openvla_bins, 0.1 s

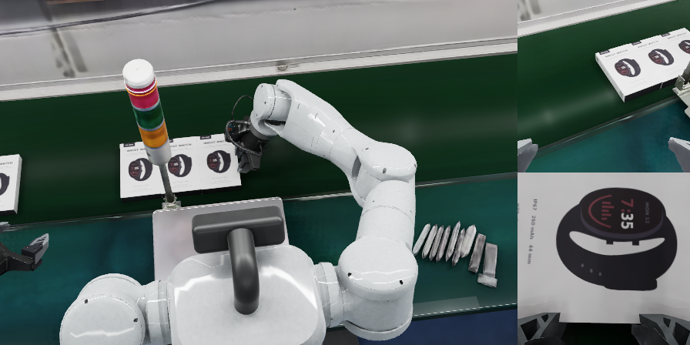R -46 -28 1512, -39 49 78, -13 -87 48, 42. L -450 116 1143, 23 -35 91, 96 25 -15, 79. Camera 1288, 0 -53 -85

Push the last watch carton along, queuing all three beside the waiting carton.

123 129 128 128 126 129 138 128 128 128 128 128 128 255
